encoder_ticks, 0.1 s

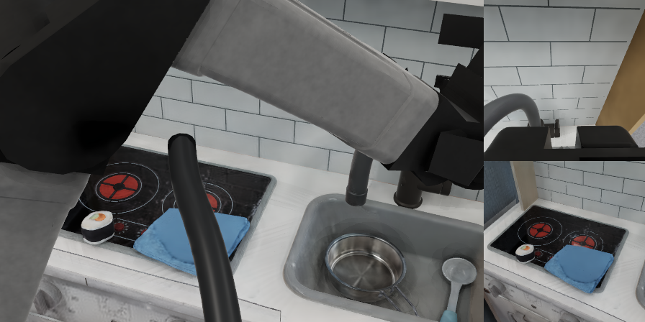R joints -48 116 80 6 -39 -23, 431 -335 198, 92 -7 -39, -6 -100 4, 3. Camera -118 -270 570, 76 26 -60, 32 -95 0
1504,3373,2963,2116,1603,1792,3

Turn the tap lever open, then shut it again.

1515,3468,2982,2260,1513,1857,4
